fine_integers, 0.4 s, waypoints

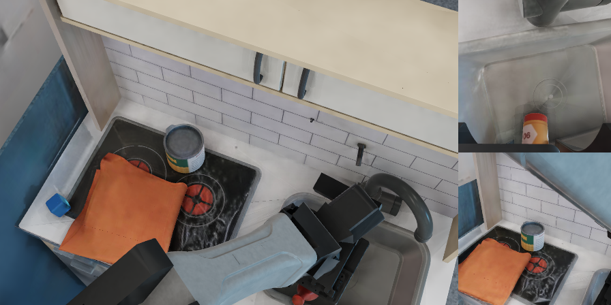R 347 -243 -21, 26 -18 -95, -19 -97 13, 52. Camera 116 -203 845, 40 17 -90, 38 -92 0
34658,-24345,-2134,29474,-2623,4148,5232

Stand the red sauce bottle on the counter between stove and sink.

34453,-24437,-2562,29443,-2610,4111,5428
